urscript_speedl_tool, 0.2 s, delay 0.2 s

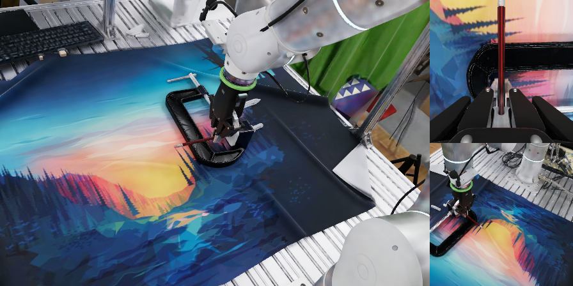R 178 751 744, -2 100 -1, -43 0 90, 7. Camera 815, 16 71 68, 97 -22 0

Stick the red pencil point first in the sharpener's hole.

speedl(in_tool([-0.009, -0.002, 0.003, -0.04, 0.03, -0.03]), a=5)
rq_move(255)
